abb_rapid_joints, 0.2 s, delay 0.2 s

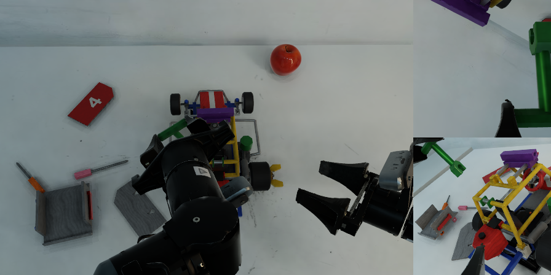R joints -10 84 -34 -81 -64 68, 320 -154 193, 54 80 -25, 69 -60 -42, 91. L joints -57 98 -82 64 69 64, 367 68 264, 85 22 -48, -41 85 -33, 47. Camera 97 23 684, 53 0 -85, -1 -100 0
T_ROB_R: MoveAbsJ [-10.2,84.3,-33.9,-81.2,-63.7,67.6], vmax, fine, tool0;
T_ROB_R: g_MoveTo 91.2;
T_ROB_L: MoveAbsJ [-56.8,97.7,-82.4,64.1,69.0,64.2], vmax, fine, tool0;
T_ROB_L: g_MoveTo 47.4;

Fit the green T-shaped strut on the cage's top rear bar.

T_ROB_R: MoveAbsJ [-10.4,84.3,-34.2,-81.5,-63.9,67.7], vmax, fine, tool0;
T_ROB_R: g_MoveTo 91.3;
T_ROB_L: MoveAbsJ [-63.6,102.0,-79.2,75.4,70.7,70.5], vmax, fine, tool0;
T_ROB_L: g_MoveTo 4.3;
